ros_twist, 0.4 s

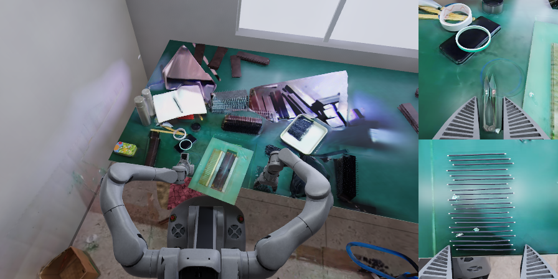R 476 -349 20, -1 0 -100, -21 -98 0, 108. L 622 115 23, 58 -4 -81, -8 -100 0, 40. Camera -114 -37 1420, 56 1 -83, 2 -100 0

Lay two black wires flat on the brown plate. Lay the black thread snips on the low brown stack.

right_twist: {linear: {x: -0.001, y: 0.001, z: -0.010}, angular: {x: 0.00, y: 0.00, z: 0.00}}
right_gripper: {position: 0.108}
left_twist: {linear: {x: 0.000, y: 0.000, z: 0.000}, angular: {x: 0.00, y: 0.00, z: 0.00}}
left_gripper: {position: 0.039}
